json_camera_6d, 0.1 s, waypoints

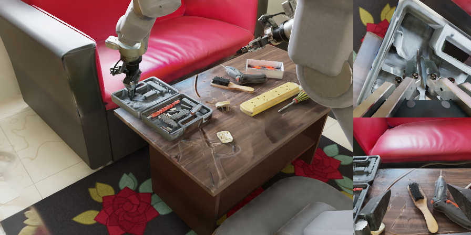R 249 -255 1210, -60 14 79, 67 -45 59, 88. L -171 -75 1257, -10 70 70, 34 -64 69, 9. Camera 705, 0 -80 -59
{"right": {"position": [0.249, -0.255, 1.210], "rotation": [-0.433, -0.884, -0.176, 0.674, -0.447, 0.587], "gripper": 0.088}, "left": {"position": [-0.171, -0.075, 1.257], "rotation": [-0.934, -0.310, 0.179, 0.344, -0.639, 0.688], "gripper": 0.009}}

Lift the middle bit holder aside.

{"right": {"position": [0.249, -0.255, 1.210], "rotation": [-0.433, -0.884, -0.176, 0.674, -0.447, 0.587], "gripper": 0.088}, "left": {"position": [-0.171, -0.073, 1.257], "rotation": [-0.934, -0.309, 0.178, 0.343, -0.638, 0.690], "gripper": 0.010}}
